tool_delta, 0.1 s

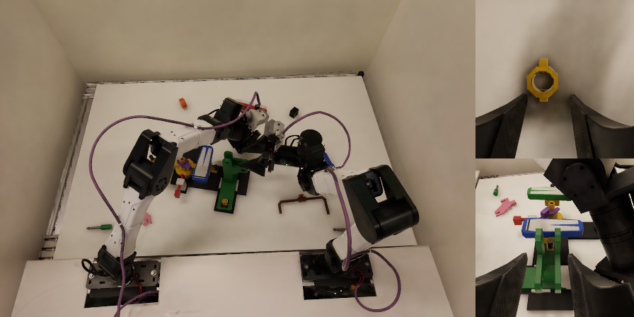R 12 770 458, -99 1 17, 17 0 99, 46. L 23 926 608, 59 74 34, 50 0 -87, 49. Camera 945, -1 86 51, 100 1 0

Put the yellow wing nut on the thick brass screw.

R500500500500500500499 L515493508504503501501
